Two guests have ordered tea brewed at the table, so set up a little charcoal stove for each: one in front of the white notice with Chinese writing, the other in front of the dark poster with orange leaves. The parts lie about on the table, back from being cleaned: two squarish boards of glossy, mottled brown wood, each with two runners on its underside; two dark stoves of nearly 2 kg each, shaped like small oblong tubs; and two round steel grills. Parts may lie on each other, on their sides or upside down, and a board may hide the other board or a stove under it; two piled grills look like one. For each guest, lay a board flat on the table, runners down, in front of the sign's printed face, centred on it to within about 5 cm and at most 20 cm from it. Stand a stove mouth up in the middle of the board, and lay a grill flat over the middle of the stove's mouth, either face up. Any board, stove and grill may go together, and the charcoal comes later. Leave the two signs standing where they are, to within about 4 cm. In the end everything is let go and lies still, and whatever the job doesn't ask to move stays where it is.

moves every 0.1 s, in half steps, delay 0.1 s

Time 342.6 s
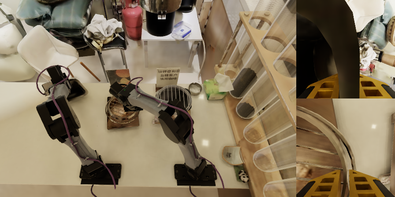C559 R481702357510594534600491498006 L374692398458568560472427563010

R567394378 L552224533525526544491
R582414387 L575266520521538548491
R601432395500506498495 L587302509517546550491
R610438400502506500495 L592308498518550552491
R617444405502506500495 L588298497524552554491
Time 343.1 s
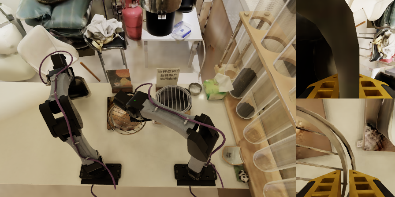C559 R494688336508594534600492498006 L390690395469582548493448585010

R619448407504506500495 L582290499530552555491
R619452409 L577294502532554555491
R621458409 L577308502532554555491
R590470436 L574328498528554553491
R558480464 L574348494522552552491
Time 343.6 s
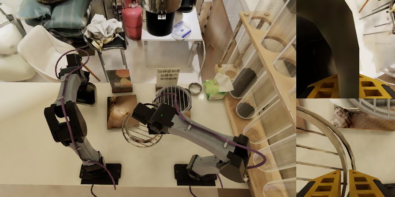C559 R514680320506594534600494498006 L411688389478587544531464588010

R531490485 L571360490519552550491
R519496492 L569368489517552550491
R517494492 L569372487519554548491
R517494492 L565376485519554548491
R517494492 L563380483519554548491
